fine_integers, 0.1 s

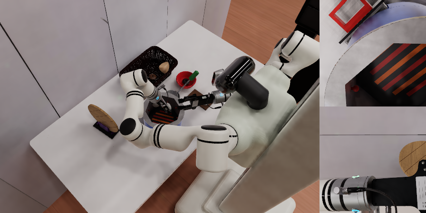R 255 27 225, 57 82 -1, 0 -1 -100, 51. L 322 41 142, -14 -39 -91, 94 -34 -1, 39. Camera -96 540 1202, 36 -39 -85, -74 -68 0
25466,2678,22457,-15253,4774,-4768,5084,32167,4089,14157,23343,16494,-5107,3936

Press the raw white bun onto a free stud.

25467,2677,22456,-15261,4763,-4763,5174,32048,3696,11512,23315,16472,-5101,0
